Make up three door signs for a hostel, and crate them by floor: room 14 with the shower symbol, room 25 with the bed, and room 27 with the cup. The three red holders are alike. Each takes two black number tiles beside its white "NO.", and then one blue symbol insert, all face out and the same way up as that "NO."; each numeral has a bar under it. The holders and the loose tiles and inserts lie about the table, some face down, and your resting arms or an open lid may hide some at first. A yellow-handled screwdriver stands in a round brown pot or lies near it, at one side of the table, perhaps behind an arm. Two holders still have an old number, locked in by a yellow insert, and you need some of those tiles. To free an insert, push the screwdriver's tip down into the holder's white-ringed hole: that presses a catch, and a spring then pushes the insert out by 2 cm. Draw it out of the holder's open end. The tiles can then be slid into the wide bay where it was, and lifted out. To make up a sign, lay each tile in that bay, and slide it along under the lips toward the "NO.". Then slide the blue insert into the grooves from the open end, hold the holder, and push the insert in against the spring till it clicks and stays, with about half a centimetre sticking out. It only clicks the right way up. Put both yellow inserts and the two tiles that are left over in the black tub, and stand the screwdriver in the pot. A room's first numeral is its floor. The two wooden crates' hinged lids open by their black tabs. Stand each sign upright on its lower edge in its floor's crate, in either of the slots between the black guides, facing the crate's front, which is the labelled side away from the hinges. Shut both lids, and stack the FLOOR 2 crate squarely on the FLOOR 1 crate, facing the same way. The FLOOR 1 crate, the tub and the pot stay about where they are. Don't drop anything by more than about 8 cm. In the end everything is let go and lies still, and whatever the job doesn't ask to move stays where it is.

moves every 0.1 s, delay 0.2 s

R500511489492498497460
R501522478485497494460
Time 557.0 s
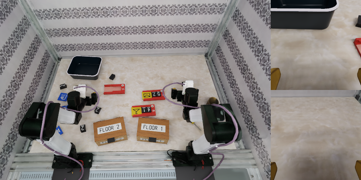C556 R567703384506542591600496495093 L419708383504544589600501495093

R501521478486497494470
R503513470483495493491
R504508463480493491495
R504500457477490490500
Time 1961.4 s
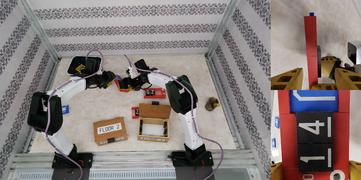C556 R476704385422563500558573536070 L461687391552570549566431529036

R499494501 L489501491496499502508
R499494501 L489499494498498502500
R499494501 L491499496
R499495501 L495504497
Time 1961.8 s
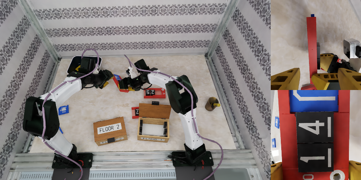C556 R476704385422563500558573536070 L459684389551570549565431530044

R499495501 L497510499497500502500
R499495500 L499513500497500502500
R499495500 L501515501497500502500
R499495500 L503517502497500502500
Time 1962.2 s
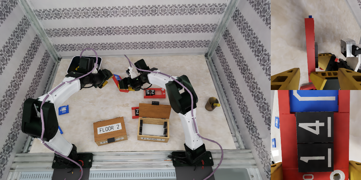C556 R476704385422562500558573536070 L459683389551569550565430530044

R499495501 L502517503497500502500
R500496501 L501517503497500502500
R500496500 L501517503497500502500
R500496500 L501517503497500502500
R499498500 L501517503497500502500
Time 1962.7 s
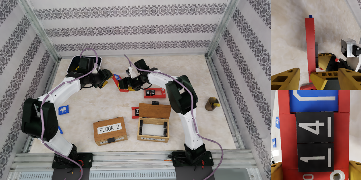C556 R476703385422562500558573536070 L459683389551569550565430529044

L501517503496500502500
R500502500 L501515502497500502500
R501503500 L501508501
R501502500
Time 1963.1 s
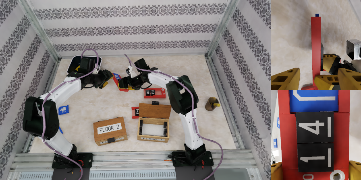C556 R475702385421561500557573537070 L459687389551571548566432532044

R500502499
R500502499
R500502500
R501502500
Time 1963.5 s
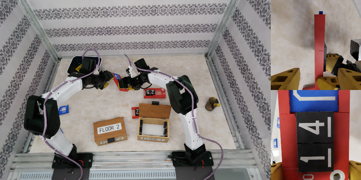C556 R475702385421561500557573537070 L459687389551572548566432532044

R500502500
R500502499 L504502506501500499500
R500502500 L510505511503500498500
R501502500 L513510512
R501502500 L513512510501500498500
R500502500 L510511508
R500502499 L507510507
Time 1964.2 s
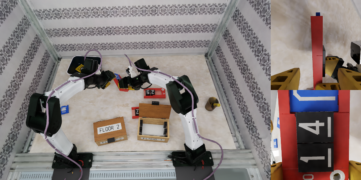C556 R475702385421561500557573537070 L462689391552570549567431529044

R500502499 L505507505498498498500
R500502500 L504507504498498498500
R501502500 L504507503498498499500
L504507504498498499500
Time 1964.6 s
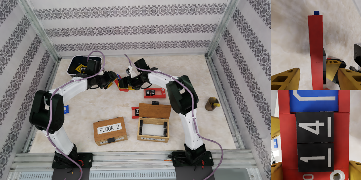C556 R475702385421561500557573537070 L464692393552570548567431528044

L505507504498498499500
R500502499 L504506504498498499500
L502502504
L501499504
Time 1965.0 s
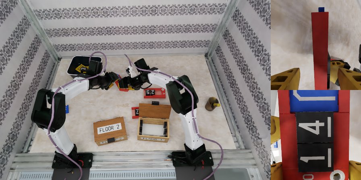C556 R475702385421561500557573537070 L466696393552571547567432529044

L501497504
L501497504
L501497504
L501497504
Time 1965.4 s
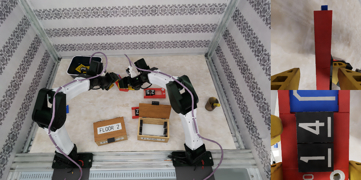C556 R475702385421561500557573537070 L466696393552571547567432529044

L501496503
L501495503
L501495503
L501496502
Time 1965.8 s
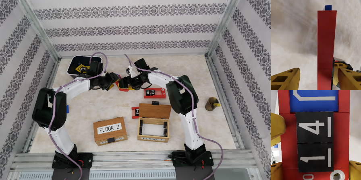C556 R475702385421561500557573537070 L466696393552572547566432531044

L500498501
hold
hold
L500500500500500500464
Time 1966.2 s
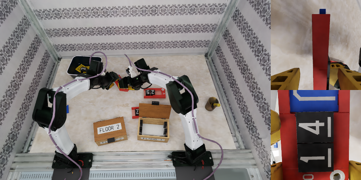C556 R475702385421561500557573537070 L466695394552571548566431531044

L500500500500500500464
L500500500500500500481
L499500500500500500493
L499500500500500500493
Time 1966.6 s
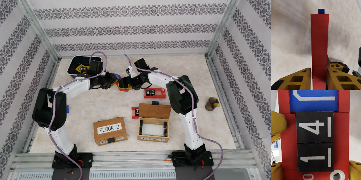C556 R475702385421562500557573537070 L466695394552571548565431531016

L499500500500500500493
hold
hold
R500501500499500500522
R500501500499500500522
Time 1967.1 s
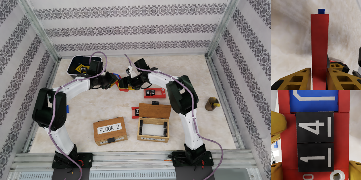C556 R475702385421562500557573537070 L466695394552571548565431531016

R500501500499500500515
hold
hold
hold
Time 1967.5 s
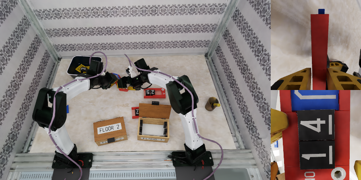C556 R475702385421561500557574537091 L466696394551571548566431531016

R509499498499500498500
R518496495497499498500
R528488493497499497500
R534482493497499497500
R533476492
R524477490
R517479491499499499500
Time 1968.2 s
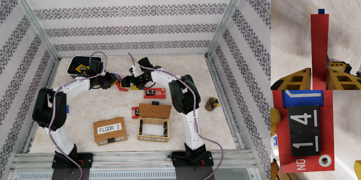C556 R483700386422563499559573535091 L466696394551571548566431531016

R513483494499500498500
R512485496499501498500
R507487497
R502488497
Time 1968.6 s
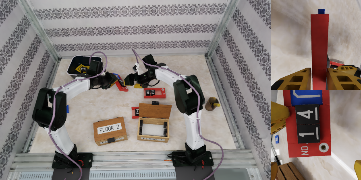C556 R487697386422563499559573534091 L466696394551571548566431531016

R497490496502500499500
R496492496
R494493497502500500500
R493494497
R494494497
R496494497
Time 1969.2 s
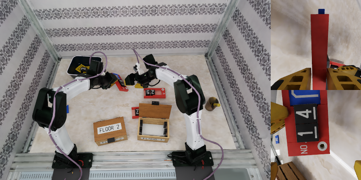C556 R486697386422563499559573534091 L466696394551571548566431531016

R498495498
R498495498
R499495498
R500496498
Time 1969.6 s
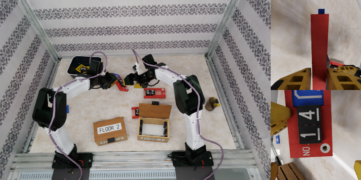C556 R486696385422563499559573534091 L466696394552571548566431531016

R501497499
hold
R502503500
R502506499
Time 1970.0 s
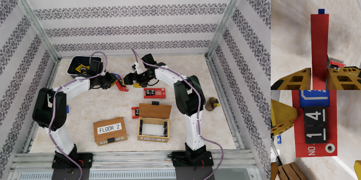C556 R485694385422562501558573536091 L466696394552571548566431531016

R501505499
R501505499
R500503499
R500502499
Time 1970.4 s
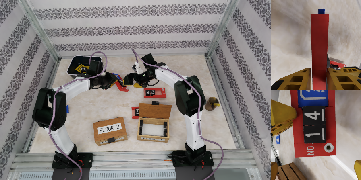C556 R485695385422563501559573535091 L466696394552571548566431531016

R500502499
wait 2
R493504503501499501500
R485506505502499502500
R481510505502499502500
R480515505
R483519506
R487523507499500500500
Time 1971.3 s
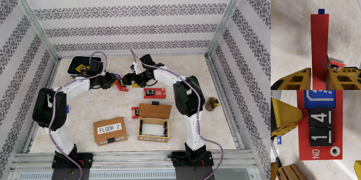C556 R481694384421561501557573538091 L466696394552571548566431531016

R492522507
R493520506
R492519505498500499500
R491520504
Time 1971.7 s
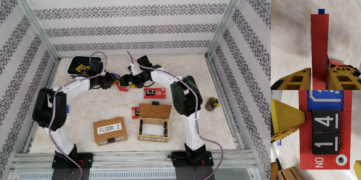C556 R478696385421561501556573539091 L466696394552571548566431531016

R491522503497499498500
R492520504
R494515506
R495512507
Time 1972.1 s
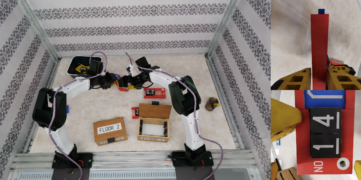C556 R477699384421561499557573538091 L466696394552571548566432531016

R496510507
R496510508
R496510508
R497509506
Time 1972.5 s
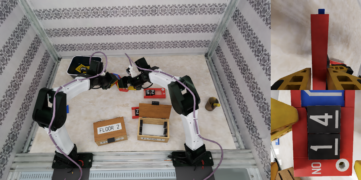C556 R476700384421562499557573538091 L466696394552571548566432531016

R498505503
R499500502
R499497502
R499498501
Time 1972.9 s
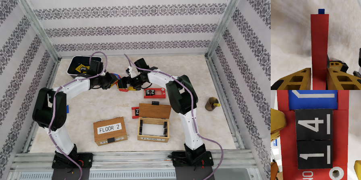C556 R476702385422562499558573537091 L466696394552571548566432531016

hold
hold
hold
R500500499500500500469
R500500499500500500469
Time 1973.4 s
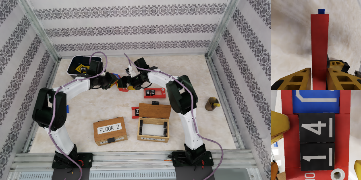C556 R475702385422562499557573537091 L466696394552571548566432531016

R500501499500500500484
R500500499500500501490
R500500499500500501490
R500500499500500501490
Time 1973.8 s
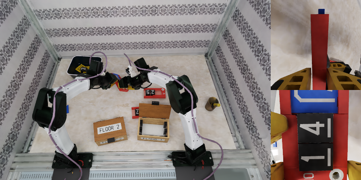C556 R475702386422562500558573537070 L466696394552571548566432531016

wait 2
L500500500500500500522
L501500500500500500522
L500500500499500500515
R500496500 L499502498
R499495500 L499503498
